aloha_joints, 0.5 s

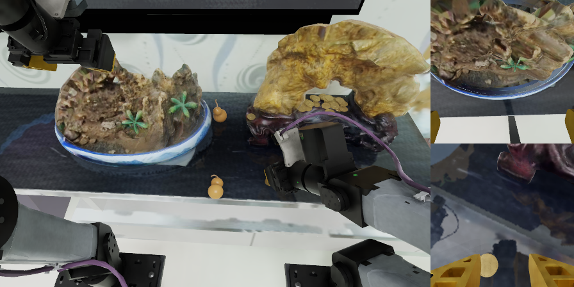R joints 22 55 17 -9 -3 -4, 237 -123 48, 61 31 -73, 46 -89 0, 34. L joints 12 78 99 -84 6 12, 278 273 298, 45 -1 -89, -2 -100 0, 93. Camera -84 -4 546, 62 6 -78, 7 -100 -3
[0.209, 1.365, 1.720, -1.466, 0.101, 0.206, 1.00, 0.390, 0.966, 0.293, -0.153, -0.051, -0.062, 0.36]

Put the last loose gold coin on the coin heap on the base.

[0.209, 1.365, 1.720, -1.466, 0.101, 0.206, 1.00, 0.465, 1.037, 0.286, -0.120, -0.017, -0.017, 0.37]
